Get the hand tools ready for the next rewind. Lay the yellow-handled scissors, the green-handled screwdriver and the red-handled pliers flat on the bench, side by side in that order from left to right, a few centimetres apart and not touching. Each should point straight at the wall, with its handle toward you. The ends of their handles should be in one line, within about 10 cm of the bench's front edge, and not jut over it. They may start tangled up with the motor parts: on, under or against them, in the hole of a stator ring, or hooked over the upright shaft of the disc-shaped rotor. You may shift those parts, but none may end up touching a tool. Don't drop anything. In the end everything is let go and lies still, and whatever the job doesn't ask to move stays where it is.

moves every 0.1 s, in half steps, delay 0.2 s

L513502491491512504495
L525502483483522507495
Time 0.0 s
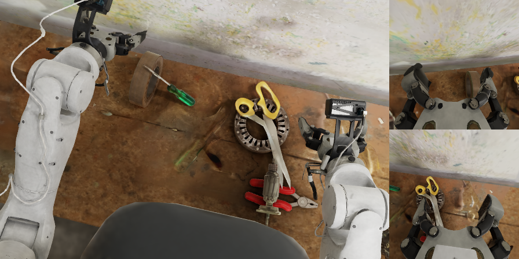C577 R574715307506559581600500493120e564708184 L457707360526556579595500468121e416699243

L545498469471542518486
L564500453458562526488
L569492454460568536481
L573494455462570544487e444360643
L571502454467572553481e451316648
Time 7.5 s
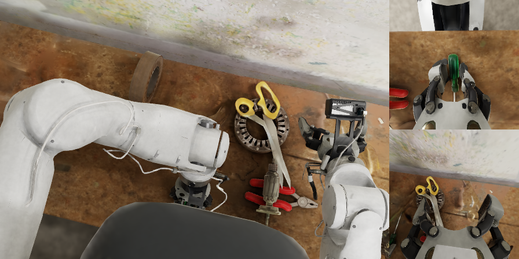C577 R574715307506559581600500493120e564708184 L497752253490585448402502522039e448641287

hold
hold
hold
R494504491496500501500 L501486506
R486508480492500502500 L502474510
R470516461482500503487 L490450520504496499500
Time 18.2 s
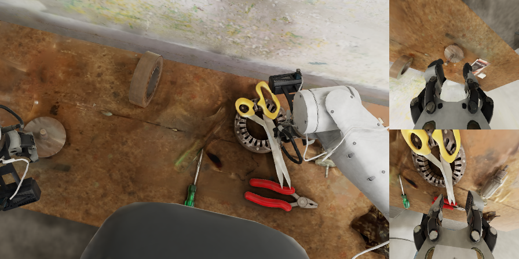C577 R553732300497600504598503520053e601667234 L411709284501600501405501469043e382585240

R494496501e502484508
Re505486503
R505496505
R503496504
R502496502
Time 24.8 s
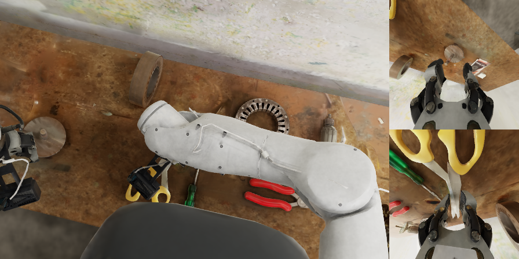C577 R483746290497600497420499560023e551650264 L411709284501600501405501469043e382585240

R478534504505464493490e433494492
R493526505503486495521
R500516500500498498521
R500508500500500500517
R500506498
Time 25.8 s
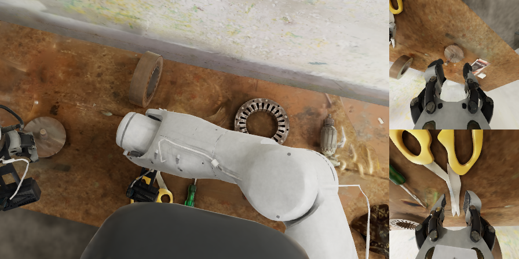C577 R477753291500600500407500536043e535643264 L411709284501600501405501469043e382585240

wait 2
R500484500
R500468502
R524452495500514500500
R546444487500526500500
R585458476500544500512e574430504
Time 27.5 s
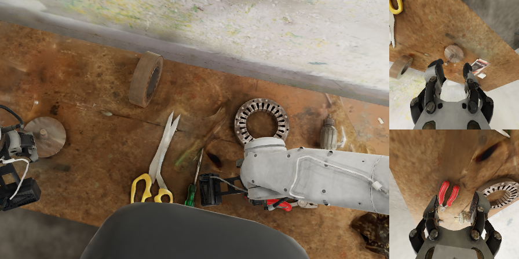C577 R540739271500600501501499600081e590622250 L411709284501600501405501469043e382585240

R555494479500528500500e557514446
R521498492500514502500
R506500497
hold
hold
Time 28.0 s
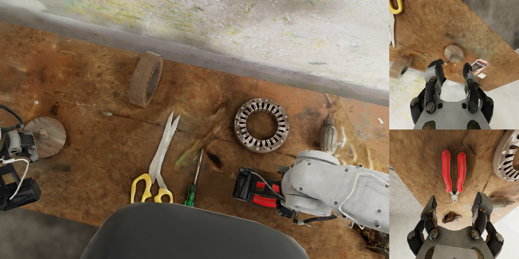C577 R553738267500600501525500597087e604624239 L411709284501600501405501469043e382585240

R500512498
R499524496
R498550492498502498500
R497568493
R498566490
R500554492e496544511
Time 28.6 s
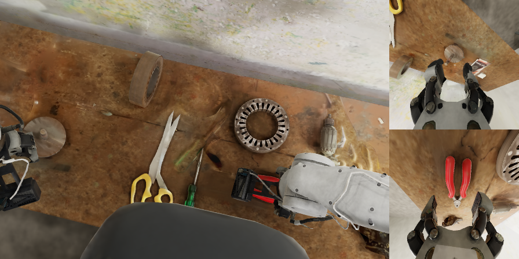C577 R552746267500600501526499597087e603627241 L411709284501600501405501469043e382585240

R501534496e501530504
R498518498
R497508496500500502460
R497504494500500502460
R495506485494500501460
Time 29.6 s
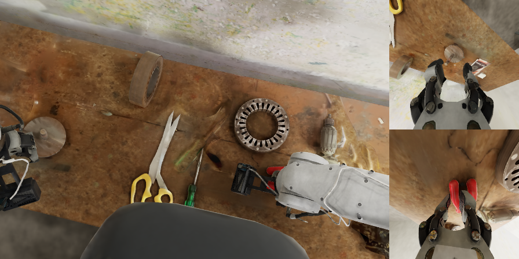C577 R553752271501600505527495596019e602633243 L411709284501600501405501469043e382585240

R495504473492498502482
R499504484494500501482e495506505
R499504486
R500504488
R500504488
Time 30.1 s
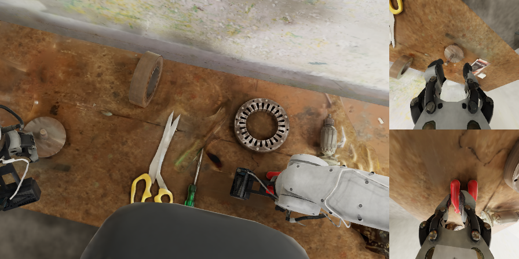C577 R553752268500600502526498596018e602633243 L411709284501600501405501469043e382585240

R500504488
R500504490
R500504490
R500504488
R500504488
R500504490498500500514
R500504490498500500507
R500504490
R499502494
R499502494
R499502494
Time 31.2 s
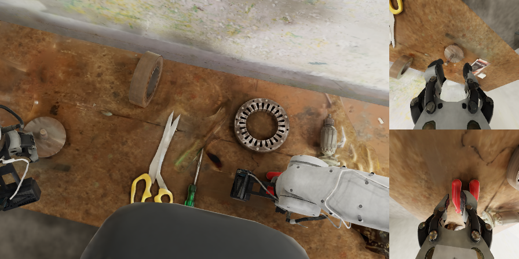C577 R553752267500600501527499596026e602632242 L411709284501600501405501469043e382585240

R499496496
R499488496
R504474499500498500507
R511464506500496500507
R527462513500496500528
R538464519502494498525
R543470520502492498538
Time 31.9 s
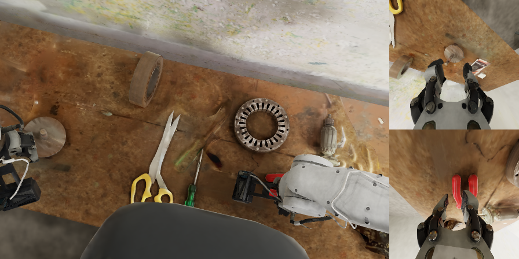C577 R556745267499600499523501597048e605629238 L411709284501600501405501469043e382585240

R542476518502492500526e522490467
R534482516502496500523e519496472
R521486514502500500511
R511492512504500499505
R506496511
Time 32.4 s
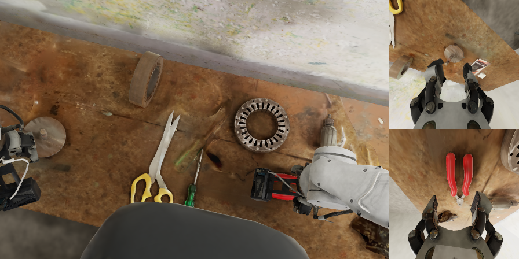C577 R563741268499600498518502598087e608626233 L411709284501600501405501469043e382585240

R501496506
R501496506
R501498506
R501498506
R501498506
R501498504
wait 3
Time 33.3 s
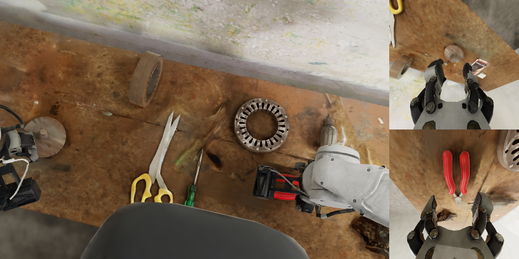C577 R564741270500600500518500598088e608627234 L411709284501600501405501469043e382585240

R495508505500496500500
R489516508500494500500
R483536505500492500500
R482554503500492500500
R489554496
R497548493
R499532494
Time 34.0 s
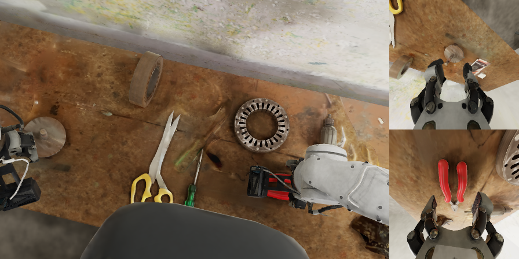C577 R561749272500600501513499599088e605630238 L411709284501600501405501469043e382585240

R499518494
R499508496498500500460e504512497
R499504496498500500460e505510495
R499504496498500500460
R500504498500500500460
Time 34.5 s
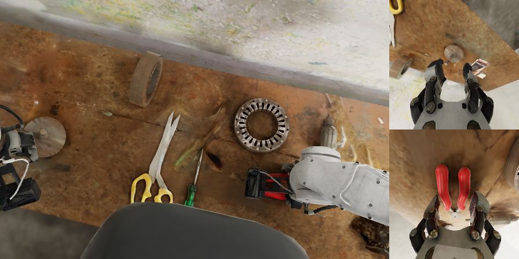C577 R560753272500600500513500599063e604634240 L411709284501600501405501469043e382585240

R500502498500500500460
R500502498500500500460
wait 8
R500494498
R500488498
R500462498
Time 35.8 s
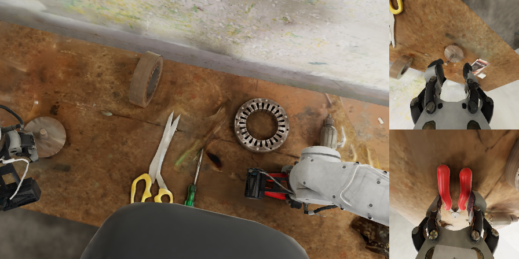C577 R560753271500600500513500599063e605633239 L411709284501600501405501469043e382585240

R500440498
R498446502
R497460505
R498480500
R498492500e506504491
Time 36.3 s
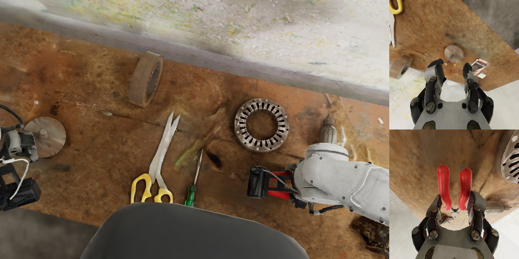C577 R561742271500600500513500599063e607629236 L411709284501600501405501469043e382585240

Re507508493
R497500494
R497500494
R497502496
hold
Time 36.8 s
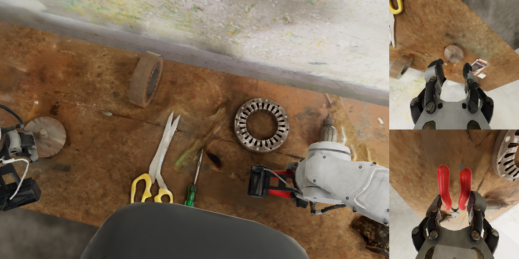C577 R561742272500600501513499599063e608629235 L411709284501600501405501469043e382585240

hold
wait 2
R489502498500490500490
R478502494500480500490
R453506487500458502490
R435510482500440502490
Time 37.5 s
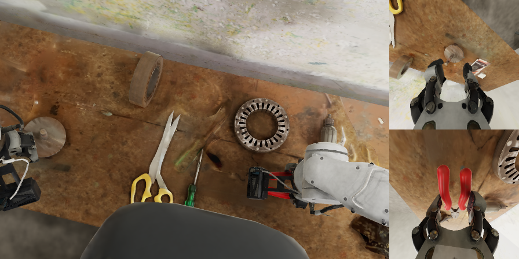C577 R559742271500600500506500600063e606629237 L411709284501600501405501469043e382585240

R424510476498430500490
R422510476498428500490
R418512477498428500490e457524543
R420512475500428500490e455528541
R415514473498428502490
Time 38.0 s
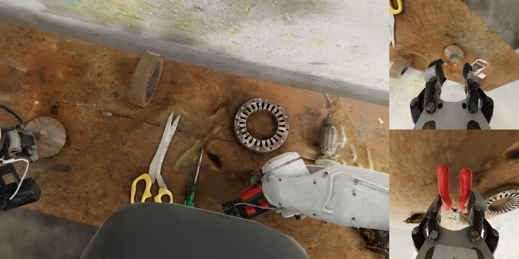C577 R541744267501600500446500584063e596630247 L411709284501600501405501469043e382585240

R419512473498426500490
R425516480500432500490
R429520481500436500490
R450528485498456500490e423490535
R469532490498474500490e430484528
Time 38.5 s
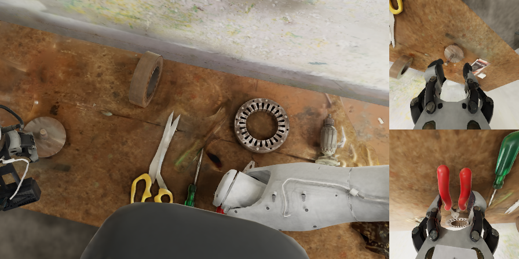C577 R520748261500600500406500533063e582634257 L411709284501600501405501469043e382585240

R496524503502488498520
R503516504502498500520
R504508501500500500517e485492505
R504504499e485488505
R505500503
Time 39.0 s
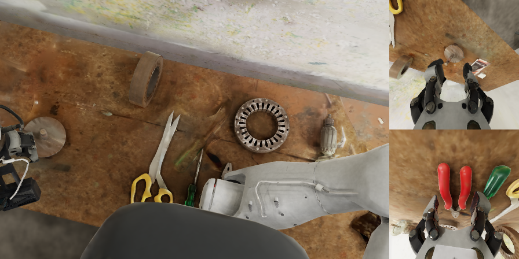C577 R516753260499600499403499522082e572634262 L411709284501600501405501469043e382585240

R502502502
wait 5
R500484502
R502468502
R518440501
R536420497e525410473
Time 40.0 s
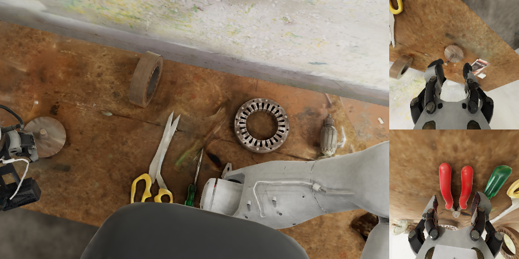C577 R518749260499600499403500523082e574626259 L411709284501600501405501469043e382585240

R567412499e544392453
R596416502
R604422500
R601426497
R575444498e535432426
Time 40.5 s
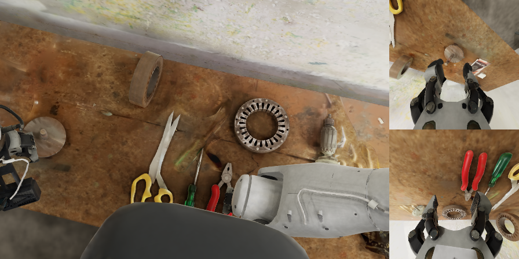C577 R535731259499600499402499522082e583609249 L411709284501600501405501469043e382585240

R549462501e507448450
R525482501
R508494500
hold
hold
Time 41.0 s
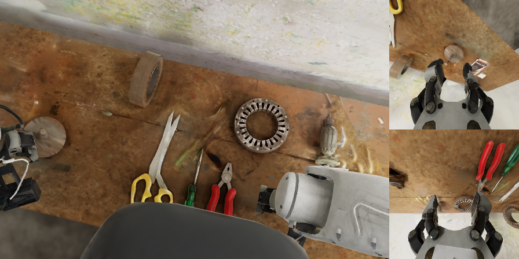C577 R546722259499600500403499523082e590598237 L411709284501600501405501469043e382585240

R499500496
R499500496
hold
hold
hold
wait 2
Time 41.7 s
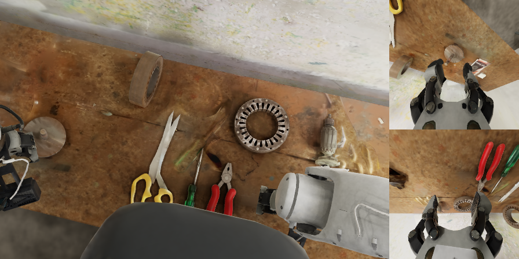C577 R546722259499600500403499522082e590597236 L411709284501600501405501469043e382585240

hold
hold
hold
hold
hold
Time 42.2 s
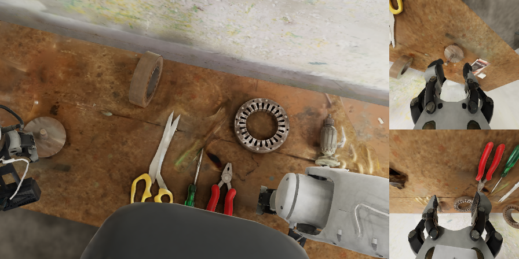C577 R546722259499600500403499522082e590597236 L411709284501600501405501469043e382585240

hold
hold
hold
hold
hold
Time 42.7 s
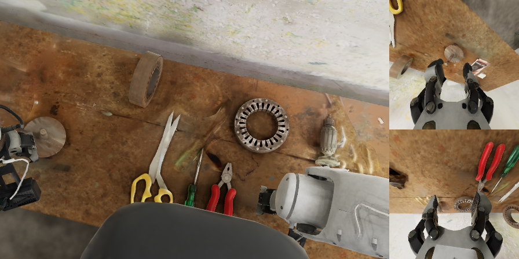C577 R546722259499600500403499522082e590597236 L411709284501600501405501469043e382585240

done
